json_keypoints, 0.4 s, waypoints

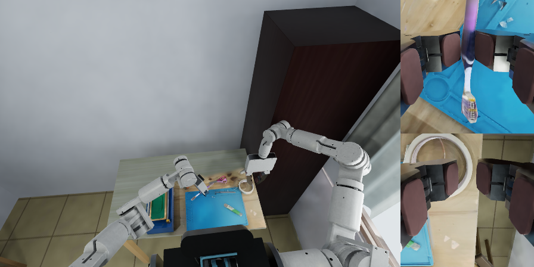R 548 -337 65, 0 0 -100, -5 -100 0, 32. L 534 -5 53, 14 -22 -96, -83 -56 0, 20. Camera -77 33 1257, 67 -4 -74, -10 -99 -3
{"right": {"points": [547.8, -337.5, 185.2, 549.5, -311.2, 65.3, 546.9, -363.3, 65.1]}, "left": {"points": [516.5, 20.9, 168.5, 517.1, -16.7, 52.8, 550.4, 5.8, 52.6]}}

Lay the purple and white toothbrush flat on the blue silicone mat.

{"right": {"points": [547.7, -337.2, 185.2, 549.8, -305.2, 65.3, 546.5, -368.8, 65.2]}, "left": {"points": [516.5, 20.9, 168.5, 517.3, -16.5, 52.8, 550.2, 5.6, 52.6]}}
